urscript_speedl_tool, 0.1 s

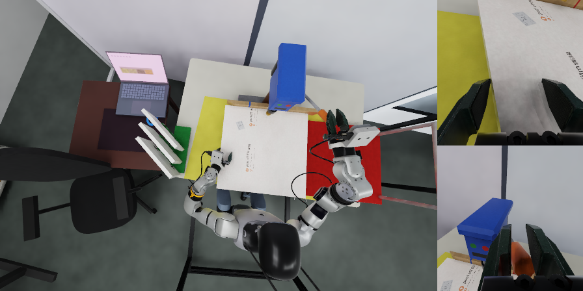R 345 430 155, -9 5 100, 99 -8 9, 17. L 33 765 71, 43 50 76, 90 -25 -35, 62. Camera 884, 0 99 13, 100 0 0

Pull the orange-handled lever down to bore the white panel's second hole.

speedl(in_tool([0.000, 0.000, 0.000, 0.00, 0.00, 0.00]), a=5) # right
rq_move(203) # right
speedl(in_tool([-0.007, 0.086, 0.042, -0.19, -0.01, 0.07]), a=5) # left
rq_move(63) # left
